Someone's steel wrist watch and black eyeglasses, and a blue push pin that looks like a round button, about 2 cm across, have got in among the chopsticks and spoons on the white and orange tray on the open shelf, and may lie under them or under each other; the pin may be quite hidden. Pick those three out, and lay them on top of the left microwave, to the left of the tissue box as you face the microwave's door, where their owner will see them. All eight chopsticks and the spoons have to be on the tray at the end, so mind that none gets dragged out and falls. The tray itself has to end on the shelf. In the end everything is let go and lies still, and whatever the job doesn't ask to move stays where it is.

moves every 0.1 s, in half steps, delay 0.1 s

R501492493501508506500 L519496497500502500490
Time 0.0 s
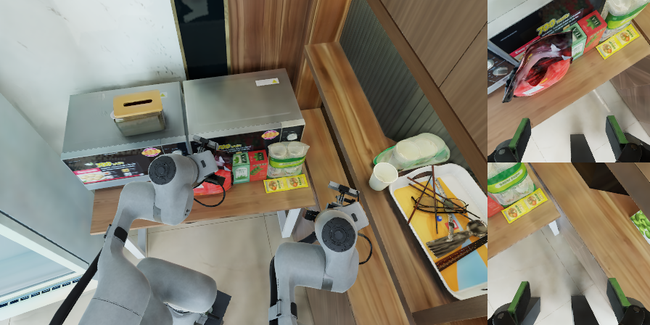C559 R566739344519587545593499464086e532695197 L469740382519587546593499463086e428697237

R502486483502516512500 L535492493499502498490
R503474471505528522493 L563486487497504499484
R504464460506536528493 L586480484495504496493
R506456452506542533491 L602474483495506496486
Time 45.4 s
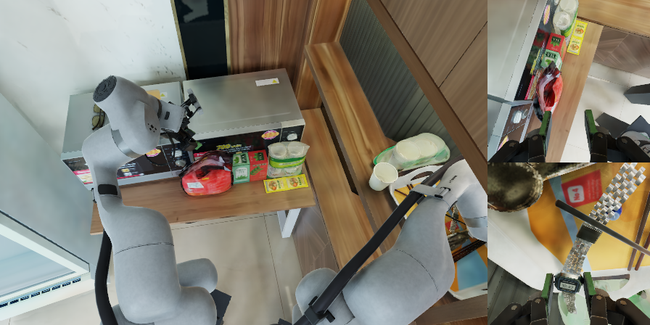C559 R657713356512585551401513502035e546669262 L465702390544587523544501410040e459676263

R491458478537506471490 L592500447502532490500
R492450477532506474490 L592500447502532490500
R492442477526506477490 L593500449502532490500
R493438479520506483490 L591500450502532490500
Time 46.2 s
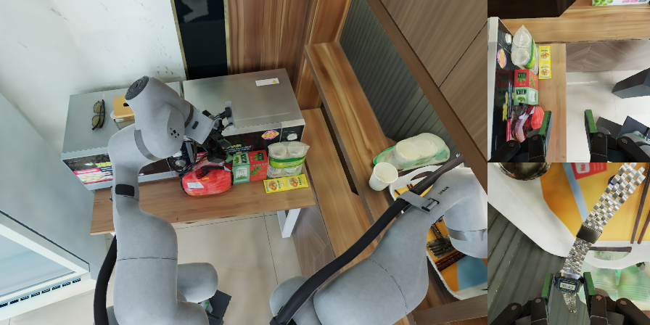C559 R656700355525573564404525508035e534670259 L490700378554584508514500401040e455677260

R503484489509502495490 L544498472501516493500
R504484491509502495490 L541496474500514496500
R504484491509502495490 L528498481500510496500
R503484492509502495490 L526498484500508496500
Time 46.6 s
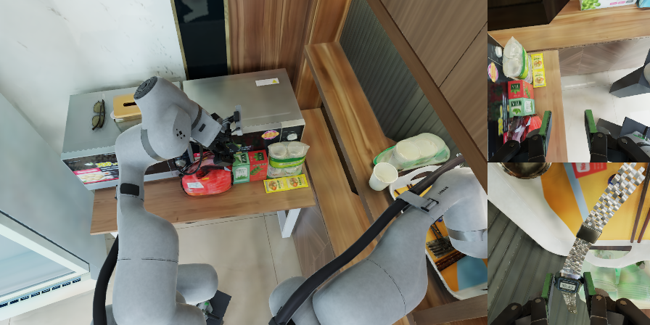C559 R656700354525573564404525508035e534670259 L496699375555583504506501400040e454677259

R503486492509502495490 L520498487500506496500
R499492494507500496490 L520498487500506496500
R497500495 L522498486500506496500
R498506496 L522498486500506496500
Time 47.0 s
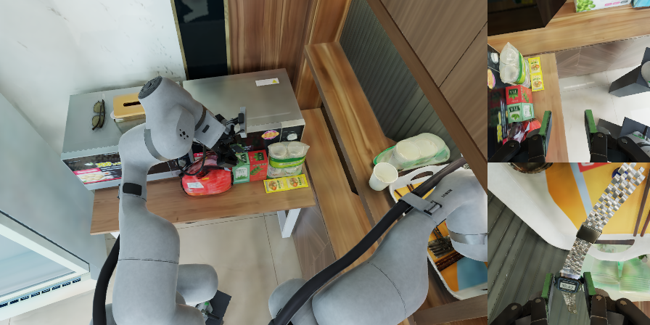C559 R656697354526570567404526510035e533670258 L498699374556583502503501400040e454677259

R496508497 L523498488500506496500
R497506499 L518500491498504496500
L511500492
L506500494
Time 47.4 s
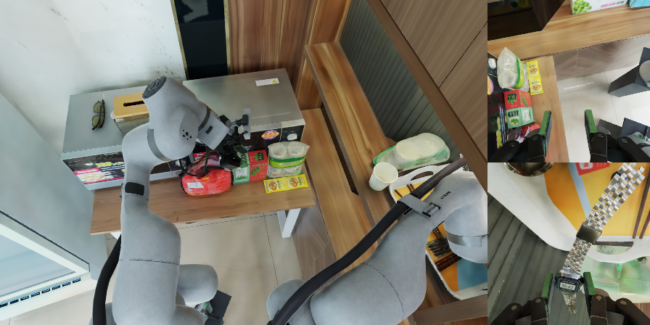C559 R656698353526570567404527510035e533671257 L500699373556583501500501400040e453677259

L505500497
L504500498
L504502498
L504502498
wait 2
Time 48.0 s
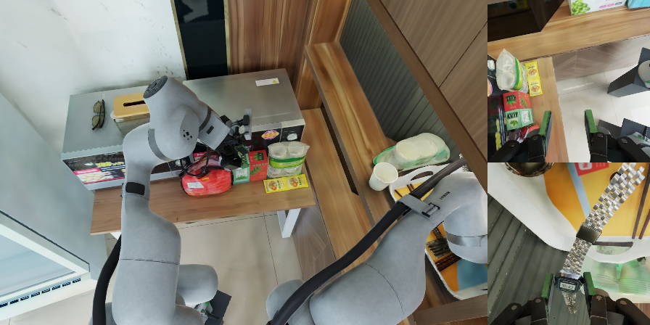C559 R656698353526570567404527510035e533671257 L501698372557582500499501400040e453677259

hold
hold
hold
hold
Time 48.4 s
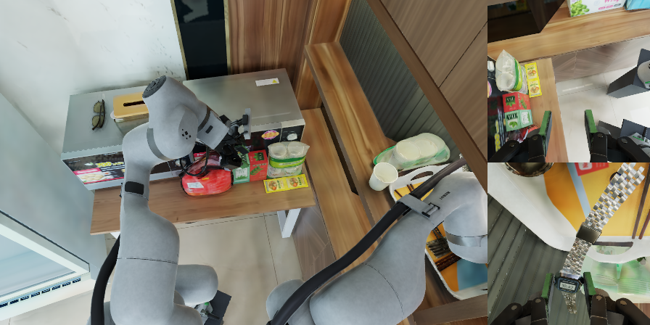C559 R656698353526570567404527510035e533671257 L501698372557582500499500400040e453677260

hold
hold
hold
hold
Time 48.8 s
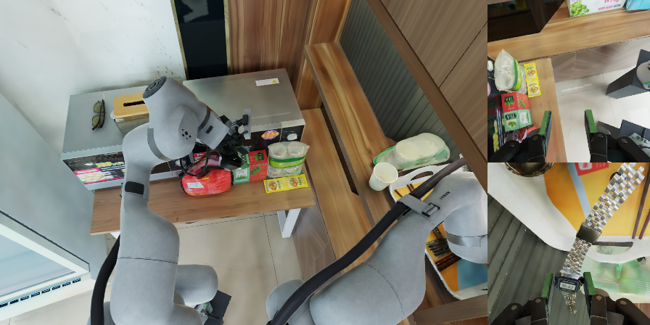C559 R656698353526570567404527510035e532671257 L501699372557582500500500400040e452677260

hold
R474498511500492500490e493502495
R402492536505472502490e467508472
R299482561516446505490e438518438
R202470565526420507490e414532396
R254478535521438505490e422530408
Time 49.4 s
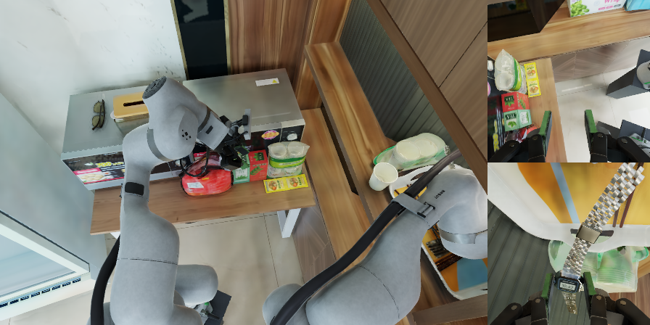C559 R636695363510565575404525491035e529672252 L501699372557582500500500400040e452677259

R237472508527434504490e423540389
R249474488530434505490e439544385
R284480481528440506490e457538396
R358494475518462504490e472528426
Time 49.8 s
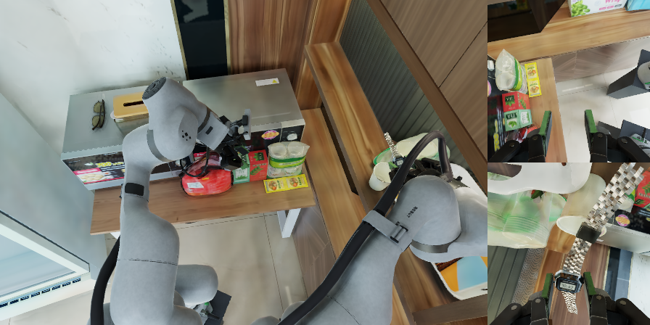C559 R599689367482553583411527463035e520676240 L501699372557582500500500400040e452677259

R426506476508480503490
R470514482502490504490
R486514487499494503490
R491514491
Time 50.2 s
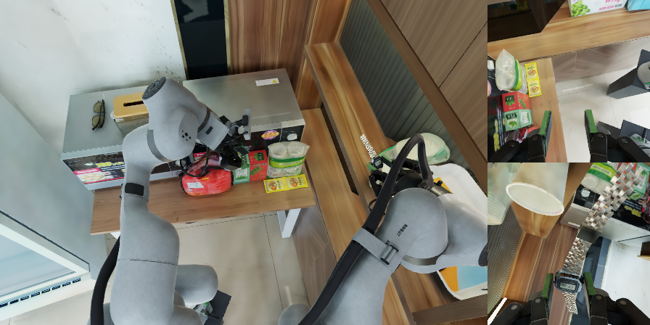C559 R591688365476550583414528458035e518678233 L501699372557582500500500400040e452677259

R491512491
R492508493
R493504495
R495500496
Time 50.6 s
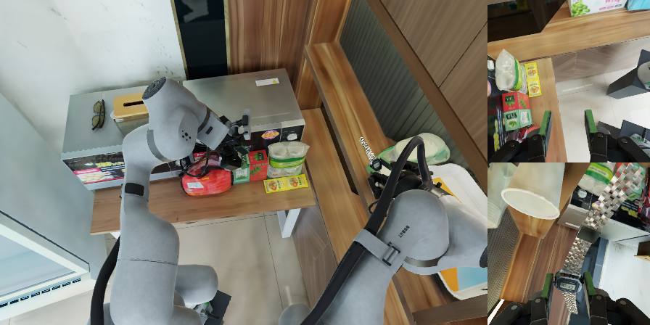C559 R591689364474550582414527457035e518678233 L501699372557582500500500400040e453677259

R496500497
hold
R484504508496496497490e500498504
R443518533486480491490e507490521
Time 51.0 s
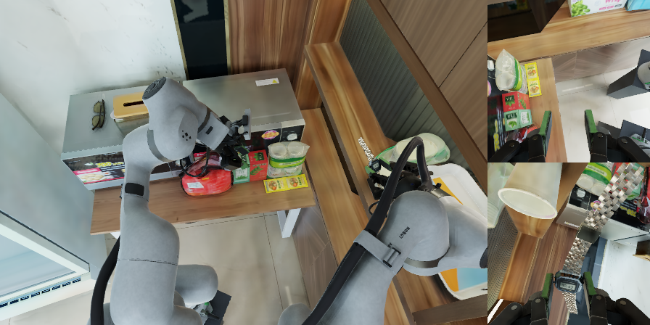C559 R590689364474550582414527456035e518678233 L501699372557582500500500400040e453677259

R381542561470458482490e517480545
R320566584454434472490e530470574
R278584585441416466490e545462598
R263590569435404467490e558458614
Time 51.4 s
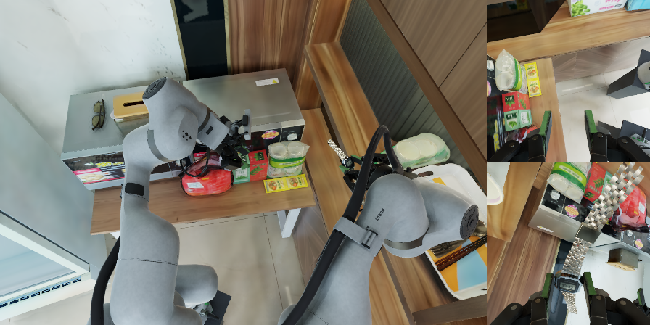C559 R564698372458565563433525430035e519677238 L501699372557582500500500400040e453677259

R274582538437400470490e568460620
R306562510444406475490e571464617
R356536492456420480490e567472601
R414512491470442486490e557480578
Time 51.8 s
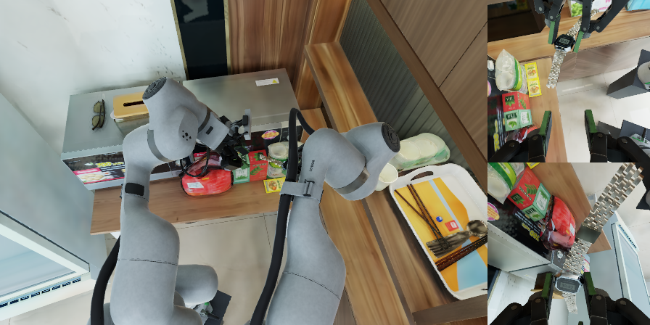C559 R526712373448584517477506403035e523674249 L501699372557582500500500400040e453677259

R470494498484466491490e544486558
R506488506492482493490
R521488509494492494490
R523492510496496493490
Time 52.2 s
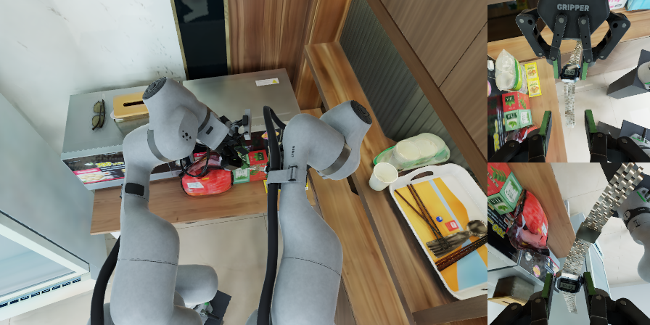C559 R520712372448585505491500400035e527672254 L501699372557582500500500400040e453677259

R519494510496496493490
R516496509496498493490
R513496507
R507496505
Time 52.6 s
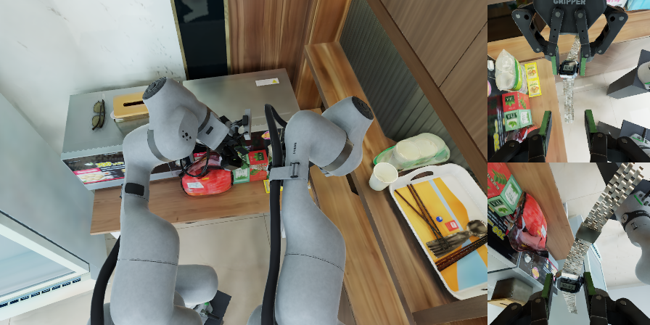C559 R522712373450587503492499400035e529672256 L501699372557582500500500400040e453677259

R504498503
hold
hold
hold
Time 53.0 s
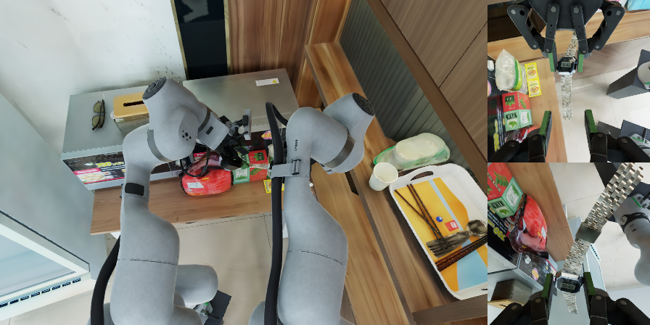C559 R522711373450587503493499400035e530671257 L501699372557582500500500400040e453677259

hold
L507506501499500503500
L514512501499500507500
L523522501500500513500
L528532501500500521500
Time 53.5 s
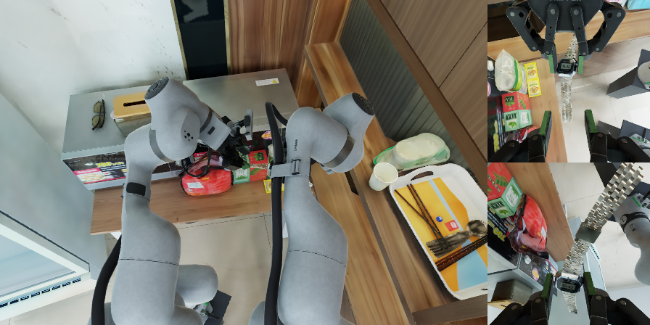C559 R522711373451587503492498400035e530671257 L504700372555583500500500400040e453677259

L528538501499498523500
L522538502499498523500
L511530503500498518500
L503526505500498513500
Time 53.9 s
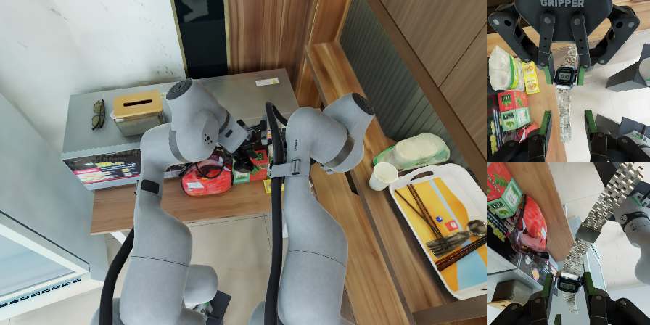C559 R522711373451587503492498400035e530671257 L509704372549587500500500400040e455677260

L497524506501498511500
L496524505500498509500
L493522504500498509500
L493524504501498506500
